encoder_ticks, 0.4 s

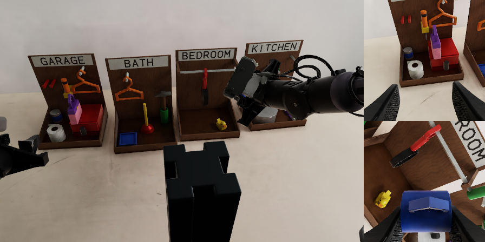R joints 5 89 -43 -11 -11 -42, 420 -203 190, 83 20 -51, 54 -51 67, 41. L joints -2 55 -8 6 -23 -1, 280 292 190, 94 -4 -33, -6 -100 -6, 53. Camera -132 -8 579, 76 -5 -65, -7 -100 0
2100,3056,1557,1923,1925,1572,41,2020,2668,1962,2115,1785,2037,53

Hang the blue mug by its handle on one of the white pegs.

1930,3162,1368,2158,2146,1555,31,2038,2659,1964,2103,1797,2003,52
